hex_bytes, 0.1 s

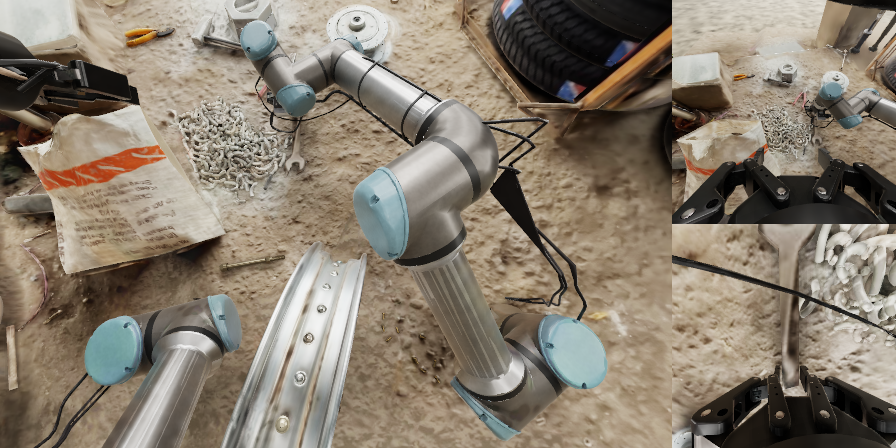R -148 714 593, 8 97 24, -100 8 2, 34. L -344 308 280, 1 87 50, 100 -1 1, 88. Camera 734, -3 96 27, 100 3 0

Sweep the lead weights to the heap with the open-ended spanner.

7EC7DC7C9800800800FE9800800800800800800000
